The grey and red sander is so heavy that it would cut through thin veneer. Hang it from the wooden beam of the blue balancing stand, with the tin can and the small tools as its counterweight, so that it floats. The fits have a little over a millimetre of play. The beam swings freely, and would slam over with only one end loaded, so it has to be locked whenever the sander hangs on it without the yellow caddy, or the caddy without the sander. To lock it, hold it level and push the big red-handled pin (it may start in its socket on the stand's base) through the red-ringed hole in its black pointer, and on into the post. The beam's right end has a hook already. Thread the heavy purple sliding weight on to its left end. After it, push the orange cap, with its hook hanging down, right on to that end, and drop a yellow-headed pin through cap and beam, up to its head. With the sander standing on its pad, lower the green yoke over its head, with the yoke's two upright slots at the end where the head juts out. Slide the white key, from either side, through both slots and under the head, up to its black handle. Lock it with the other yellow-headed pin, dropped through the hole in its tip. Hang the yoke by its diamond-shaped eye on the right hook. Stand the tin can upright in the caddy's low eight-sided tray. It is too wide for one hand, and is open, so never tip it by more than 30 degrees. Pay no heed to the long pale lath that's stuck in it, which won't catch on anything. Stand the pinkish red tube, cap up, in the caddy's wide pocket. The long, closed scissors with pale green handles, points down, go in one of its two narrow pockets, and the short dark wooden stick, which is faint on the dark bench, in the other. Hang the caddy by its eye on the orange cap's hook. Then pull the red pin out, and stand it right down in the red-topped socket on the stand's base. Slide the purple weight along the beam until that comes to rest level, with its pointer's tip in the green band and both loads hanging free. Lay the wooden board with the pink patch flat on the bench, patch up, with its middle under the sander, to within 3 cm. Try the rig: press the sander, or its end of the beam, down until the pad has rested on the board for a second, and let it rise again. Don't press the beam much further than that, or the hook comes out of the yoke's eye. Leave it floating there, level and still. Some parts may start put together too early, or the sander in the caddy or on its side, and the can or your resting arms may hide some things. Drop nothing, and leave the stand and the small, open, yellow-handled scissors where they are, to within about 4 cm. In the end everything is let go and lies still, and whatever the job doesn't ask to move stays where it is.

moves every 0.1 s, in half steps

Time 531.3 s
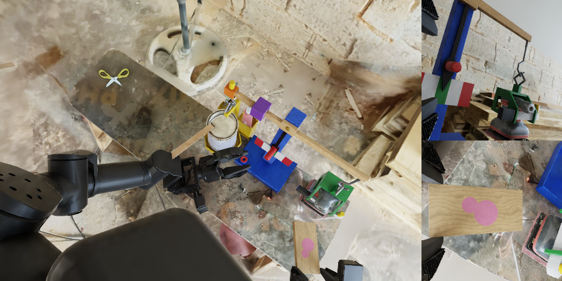C569 R575735238490587549599515494072e593608158 L535703314596484521520596482083e424647280

R530536493501504488490
R527528496500502491490
R532528503502502490490
R531528501502504490490
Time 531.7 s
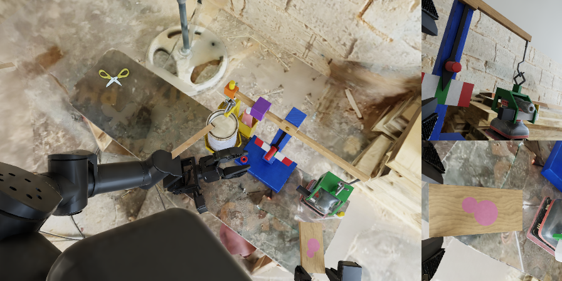C569 R580740238496587550599509492072e592612159 L535702314596484521520596482083e424647280

R525524497502504490490
R520520500501502493490
R514516498500500496490
R513512499502500495490e489514496
